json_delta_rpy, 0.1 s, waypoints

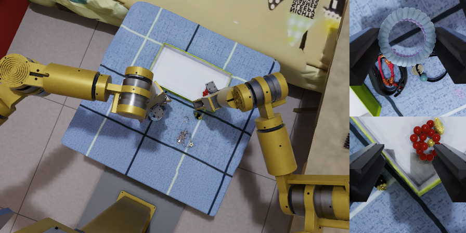R 536 -89 62, 14 18 -97, 75 -66 -2, 49. L 416 51 63, -4 -6 -100, -88 48 1, 52. Camera 299 -74 1057, 13 6 -99, 42 -91 0

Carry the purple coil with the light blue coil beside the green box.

{"right": {"position": {"x": -111.9, "y": -3.6, "z": 6.8}, "rotation": {"roll": -4.3, "pitch": 2.9, "yaw": -1.9}, "grip": 0.55}, "left": {"position": {"x": 81.6, "y": 86.2, "z": 0.1}, "rotation": {"roll": 0.0, "pitch": 0.0, "yaw": 30.0}, "grip": 0.40}}
